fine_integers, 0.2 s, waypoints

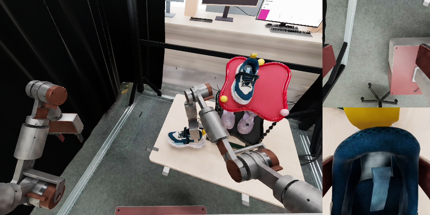R 549 -199 95, -2 -25 -97, -100 6 0, 76. L 465 423 198, -3 2 -100, -2 -100 -2, 84. Base. Camera 60 -2 830, 69 -1 -72, -1 -100 0
54879,-19931,9545,20196,-21441,2530,7579,46498,42302,19775,-31250,353,398,8400,0,0,0

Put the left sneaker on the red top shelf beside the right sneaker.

55213,-19940,14265,21315,-20796,2776,3558,46486,42309,19780,-31248,339,410,8400,-3,-1,1
